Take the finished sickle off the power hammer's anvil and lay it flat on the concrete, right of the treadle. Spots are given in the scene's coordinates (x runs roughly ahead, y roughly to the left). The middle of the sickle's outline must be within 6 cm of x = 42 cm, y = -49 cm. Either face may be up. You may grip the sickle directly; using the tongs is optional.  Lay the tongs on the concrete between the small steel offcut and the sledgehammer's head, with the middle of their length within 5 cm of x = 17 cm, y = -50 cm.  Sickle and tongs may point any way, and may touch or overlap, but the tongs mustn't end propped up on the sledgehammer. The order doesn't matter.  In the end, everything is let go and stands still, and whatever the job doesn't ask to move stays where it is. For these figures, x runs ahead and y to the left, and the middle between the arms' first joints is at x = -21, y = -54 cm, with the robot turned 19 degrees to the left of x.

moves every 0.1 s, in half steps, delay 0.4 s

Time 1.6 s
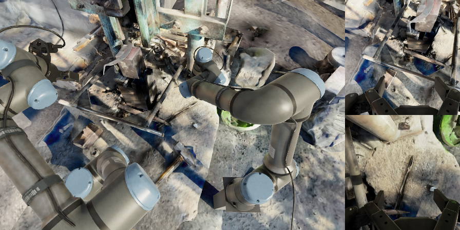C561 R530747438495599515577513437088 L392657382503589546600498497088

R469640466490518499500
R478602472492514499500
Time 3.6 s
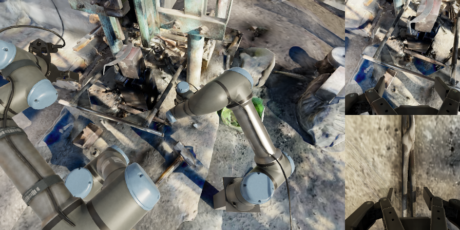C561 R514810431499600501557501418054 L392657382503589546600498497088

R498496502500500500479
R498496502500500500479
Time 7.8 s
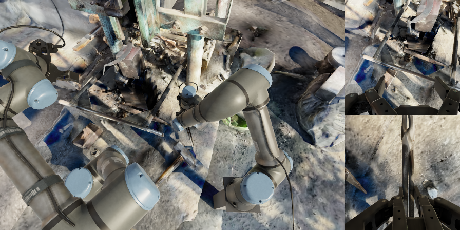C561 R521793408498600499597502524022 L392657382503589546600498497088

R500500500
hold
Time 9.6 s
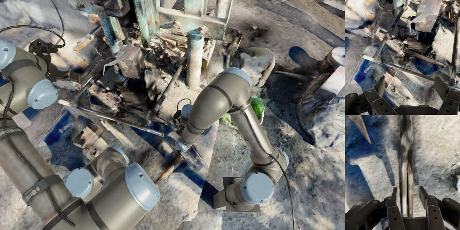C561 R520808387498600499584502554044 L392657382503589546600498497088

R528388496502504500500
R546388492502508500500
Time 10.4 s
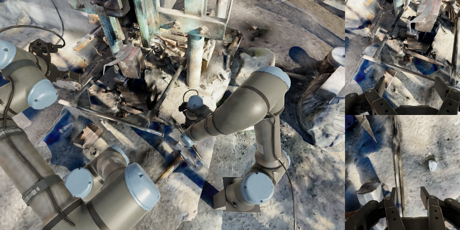C561 R529781386498600501587502550050 L392657382503589546600498497088

R581400487504512500508
R581402485504512500500
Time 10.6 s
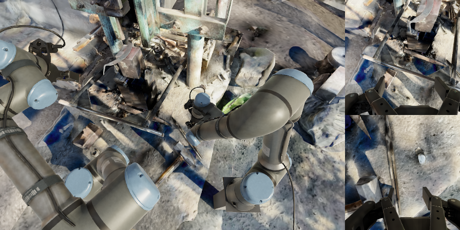C561 R536772384498600502589501546056 L392657382503589546600498497088

R581400485504512500508
R581402485504512500500
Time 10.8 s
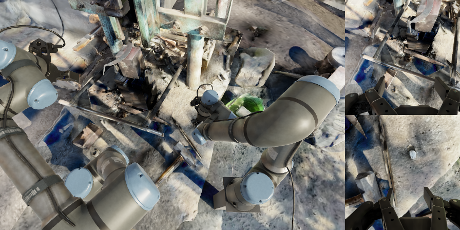C561 R543762383497600504590501543059 L392657382503589546600498497088

R579400485504512502508
R579400487504512502500
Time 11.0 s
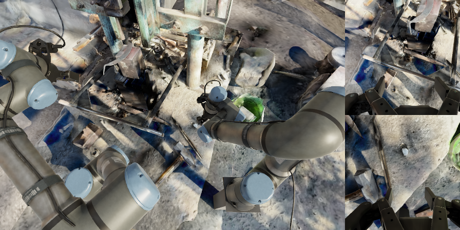C561 R550753382497600505592501539064 L392657382503589546600498497088

R579400487504512502508
R579400487504512500505
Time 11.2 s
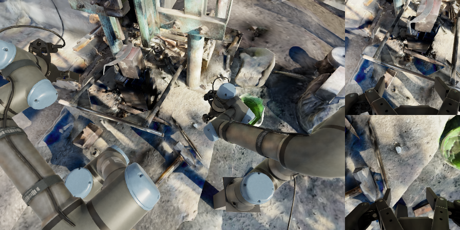C561 R558744381497600506593500536068 L392657382503589546600498497088

R579398487504514500508
R579398487504514500500
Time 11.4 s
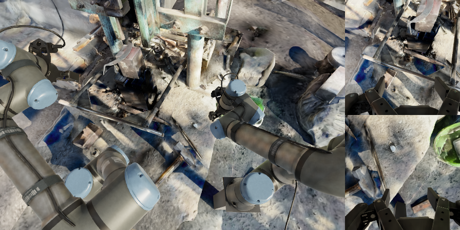C561 R565735380497600508595500532072 L392657382503589546600498497088

R579400487504512502508
R577402488504510502500
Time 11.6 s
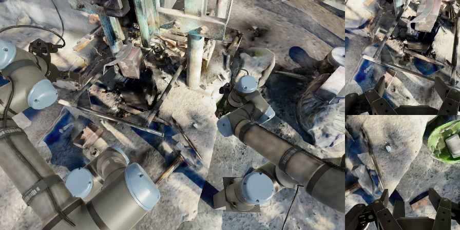C561 R572726378497600509596500529076 L392657382503589546600498497088

R565418491504510502506
R553432492502508500500
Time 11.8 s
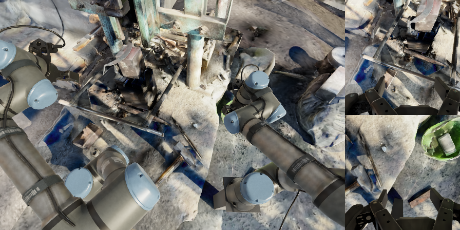C561 R577719378497599510597500526078 L392657382503589546600498497088

R530464496
R512484497
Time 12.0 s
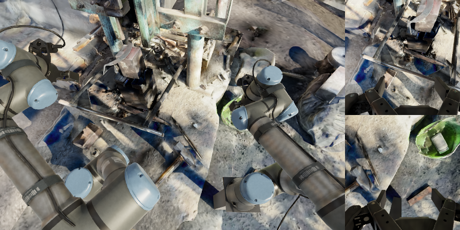C561 R587708376497599512598500521084 L392657382503589546600498497088

hold
hold
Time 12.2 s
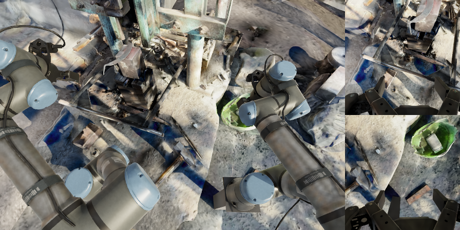C561 R591702376497599513598500518086 L392657382503589546600498497088

L499500508500504500500
L496504530500512500500
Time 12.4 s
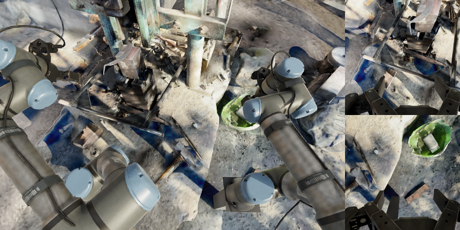C561 R595697375498599514599500517088 L392657382503589546600498497088

L495510563502526498500
L494520597504538496500
L496532625504550496500
L500548648506558496500
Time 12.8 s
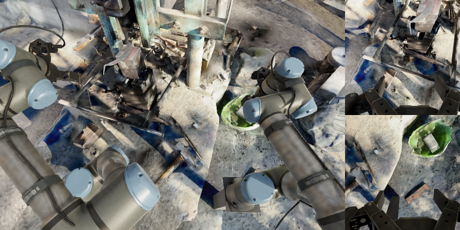C561 R595697375498599514599500517088 L391657382503589546600498497088

L511566662507564493500
L522586671511564491500
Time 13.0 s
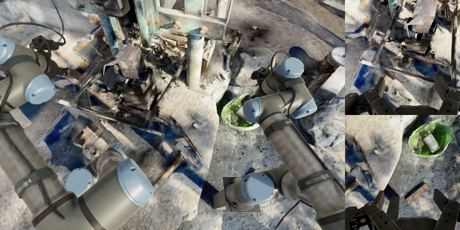C561 R595697375498599514599500517088 L391659389508589545599497487088

L534604670513564491500
L543616661515562491500
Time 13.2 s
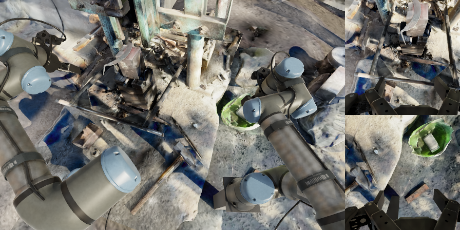C561 R595697375498599513599500517088 L390662401517588545596496471088

L552624644515558491500
L556622624515550493500
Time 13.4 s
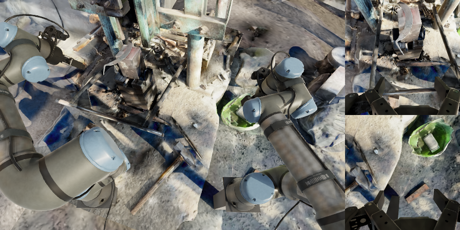C561 R595697375498599513599500517088 L391668415528586542588495452088

L556612600513542493500
L546588572509532493500
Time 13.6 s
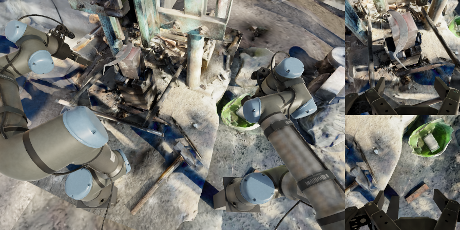C561 R595697375498599513599500517088 L395678431538583539576495436088

L532556544506520496500
L514526519502508498500
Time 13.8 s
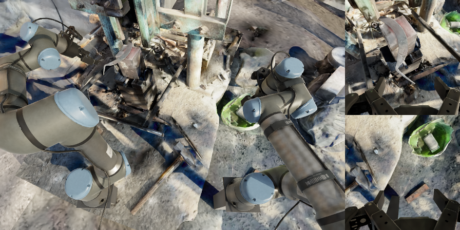C561 R595697375498599513599500517088 L399689444547580536564497423088

L504506506
hold
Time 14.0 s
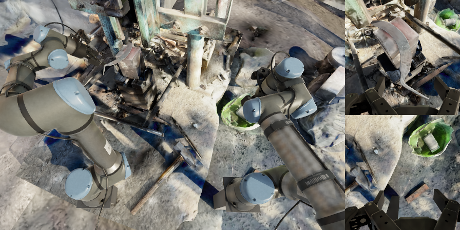C561 R595697375498599513599500517088 L404699452554578533553499415088

hold
hold
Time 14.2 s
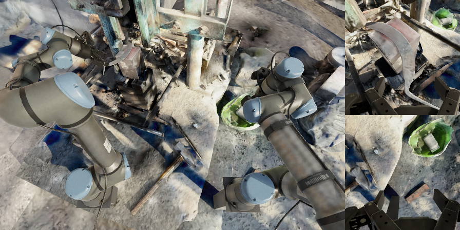C561 R595697375498599513599500517088 L407704456556577531548499412088

hold
L508506503500498500500
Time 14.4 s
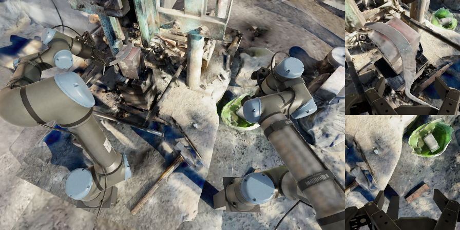C561 R595697375498599513599500517088 L407704456557577530548499412088

L519510506500496500500
L525514508502496500492
L525516508500496500492
L525516508500496500488
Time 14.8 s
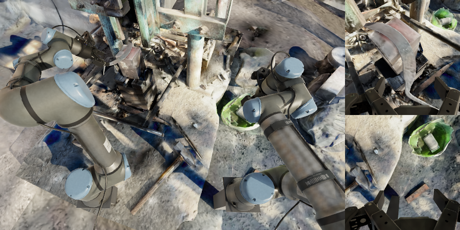C561 R595697375498599513599500517088 L407704456557577530548499412088

L527516508500494500500
L525516508500496500491
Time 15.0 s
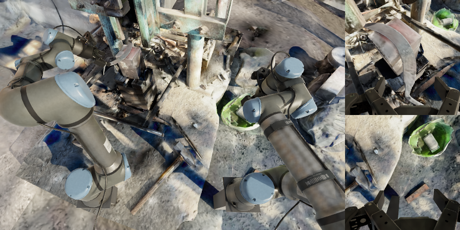C561 R595697375498599513599500517088 L408704457556577531549500413088

L525518508500496500495
L521520510500498500488
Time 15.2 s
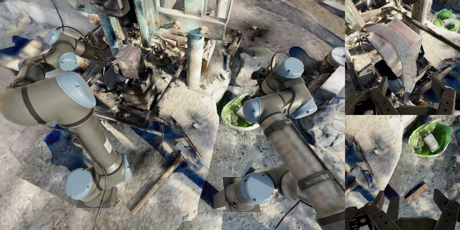C561 R595697375498599513599500517088 L411706458556576532550500414079

L519522508500498502493
L517524509500500500486
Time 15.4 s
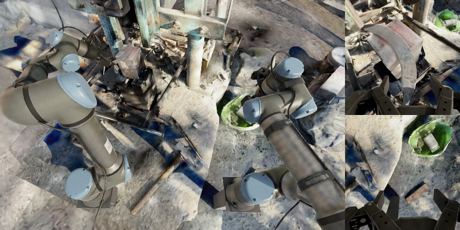C561 R595697375498599513599500517088 L413707459555576534552500414075

L517524507498500500493
L510516505500500500460
